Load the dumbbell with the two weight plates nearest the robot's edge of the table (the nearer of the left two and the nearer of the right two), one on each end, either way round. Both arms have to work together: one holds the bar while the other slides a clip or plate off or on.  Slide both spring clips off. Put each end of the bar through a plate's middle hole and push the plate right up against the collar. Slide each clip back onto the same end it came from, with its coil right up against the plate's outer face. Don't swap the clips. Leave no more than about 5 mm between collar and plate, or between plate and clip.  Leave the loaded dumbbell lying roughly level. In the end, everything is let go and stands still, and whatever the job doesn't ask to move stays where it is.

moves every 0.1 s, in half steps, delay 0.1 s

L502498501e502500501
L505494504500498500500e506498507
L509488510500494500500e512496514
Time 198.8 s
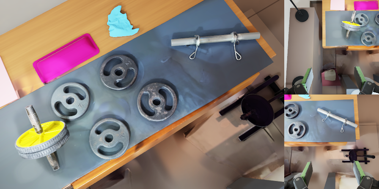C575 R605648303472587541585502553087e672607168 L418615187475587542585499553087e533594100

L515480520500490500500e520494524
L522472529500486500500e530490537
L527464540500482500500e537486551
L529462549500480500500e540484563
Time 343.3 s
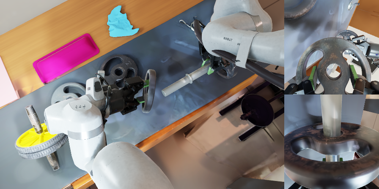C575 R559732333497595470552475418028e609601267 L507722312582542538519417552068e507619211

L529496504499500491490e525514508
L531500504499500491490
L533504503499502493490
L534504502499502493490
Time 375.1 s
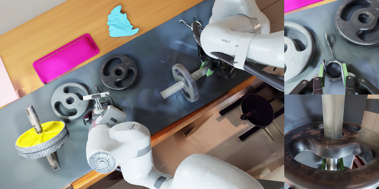C575 R558734332497595469553475419028e609602267 L463747303488579560598499521038e550636207

R500504504 L499478502
R500504504 L499452502
R500504504 L502426501
R500504504 L505412498497498486490
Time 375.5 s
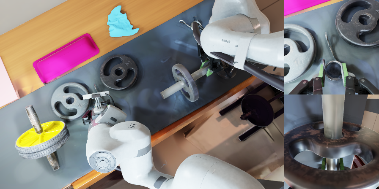C575 R558734332497595469553475419028e609602267 L462744304487579560598501520038e550635207

R500504504 L511410494494496473490
R500504504 L520418489491494459490
R500504504 L527424488490494448490
R500504504 L533434488488492442490
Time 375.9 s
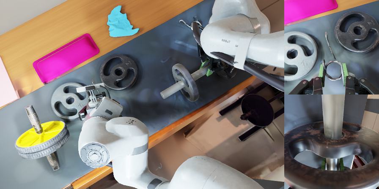C575 R558734332497595469553475419028e609602267 L463732305492582556597494523038e547626204

R500504504 L537440490487492440490
R500504504 L544446495486492442490
R500504504 L551450498488492442490
R500504504 L555454504487492444490
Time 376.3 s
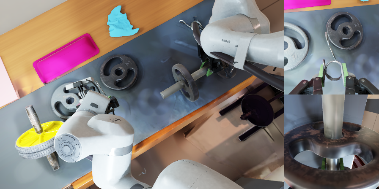C575 R558734332497595469553475419028e609602267 L468725303513585551591470528038e539616202

R500504504 L558458507487492444490
R500504504 L561462511487492444490
R500504504 L562466512487492444490
R500504504 L564472512485492444490
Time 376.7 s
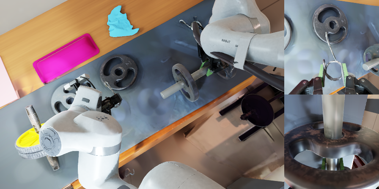C575 R558734332497595469553475419028e609602267 L477720303533582546578449535038e533612201

R500504504 L566476513484494445490
R500504504 L565480515484494445490
R500504504 L565484517486494446490
R500504504 L565488517486494446490
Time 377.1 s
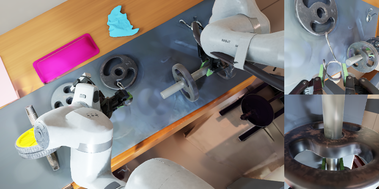C575 R558734332497595469553475419028e609602267 L487719303551575542561434543038e528611203

R500504504 L563490521487492444490
R500504504 L559494525488492442490
R500504504 L555498530490490443490
R500504504 L549510534490490443490
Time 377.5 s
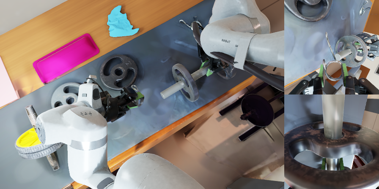C575 R558734332497595469553475419028e609602267 L497719303568563538541425551038e522613206

R500504504 L543522538489490445490
R500504504 L535532539490490448490
R500504504 L527536538489492454490
R500504504 L515528535493494465490
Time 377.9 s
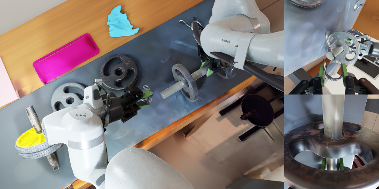C575 R558734332497595469553475419028e609602267 L505722305580546538518421558038e516618210

R500504504 L510522533497498477490
R500504504 L507516534502498486490
R500504504 L508510532502500490490
R500504504 L505502528504500491490
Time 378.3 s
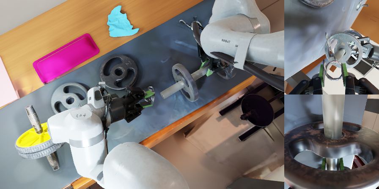C575 R558734332497595469553475419028e609602267 L507728306583540538510421561038e513624213

R500504504 L503504528503498493490
R500504504 L501506529503498493490
R500504504 L501508529503498493490
R500504504 L503512529503498493490
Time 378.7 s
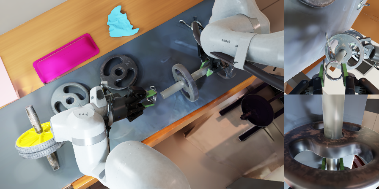C575 R558734332497595469553475419028e609602267 L509729307584540538510421561038e514625214

R500504504 L501510529503498493490
R500504504 L497508527503498493490
R500504504 L493502525503498493490
R500504504 L492498525505496493490
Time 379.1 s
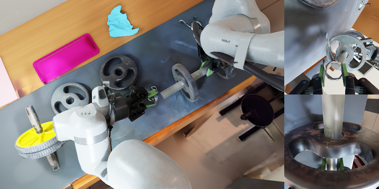C575 R558734332497595469553475419028e609602267 L510731308584540537510422561038e514627214

R500504504 L492496525505496493490
R500504504 L493494525505496493490
R500504504 L494496519
R500504504 L497498512
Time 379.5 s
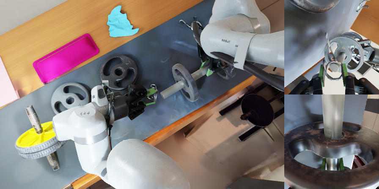C575 R558734332497595469553475419028e609602267 L509731310584538539508421560038e513628215

R500504504 L499500506
R500504504
R500504504
R500504504 L501496498
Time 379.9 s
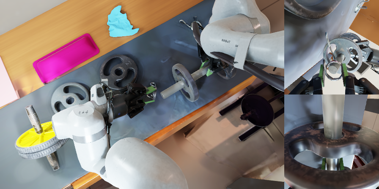C575 R558734332497595469553475419028e609602267 L509731311584536539507420560038e512629216

R500504504 L501496498
R500504504 L501496498
R500504504 L501496498
R500504504 L501496498
R500504504 L501496498
R500504504 L501496498
R500504504 L501496498
R500504504 L501496498
R500504504 L501496498
R500504504 L501496498
R500504504 L501496498
R500504504 L501496498
R500504504 L499498497
R500504504 L500498496
R500504504
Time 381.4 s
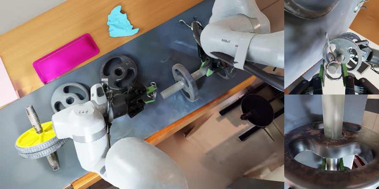C575 R558734332497595469553475419028e609602267 L509731311584536539506420560038e513629216

R500504504 L500500496
R500504504 L502500496
R500504504 L503506493
R500504504 L507510490499502502490
R500504504 L507514488
R500504504 L506512492
R500504504 L504508495
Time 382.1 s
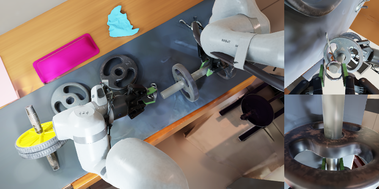C575 R558734332497595469553475419028e609602267 L510731310584536539506421560038e513629216

R500504504 L502506496
R500504504 L501506498
R500504504 L501506498
R500504504 L501506498
R500504504 L501506498
R500504504 L499506497
R500504504 L506504501
R500504504 L512500503
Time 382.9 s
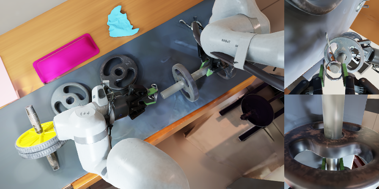C575 R558734332497595469553475419028e609602267 L510732310585536539506420560038e513629216

R500504504 L519500506
R500504504 L522500509
R500504504 L522500514
R500504504 L522498516
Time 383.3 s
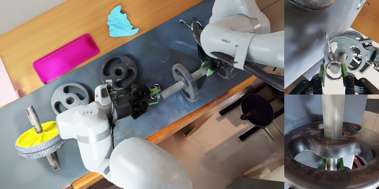C575 R558734332497595469553475419028e609602267 L513732310585537538508420560038e514629216

R500504504 L520498509
R500504504 L520498500
R500504504 L521498492
R500504504 L522498483
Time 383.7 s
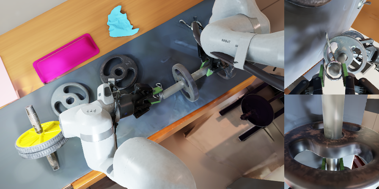C575 R558734332497595469553475419028e609602267 L514732310585538538509420560038e516628215

R500504504 L527498479500492500490
R500504504 L529498473501488498490
R499504506 L532498472501482498490
R499504506 L533498468501478498490
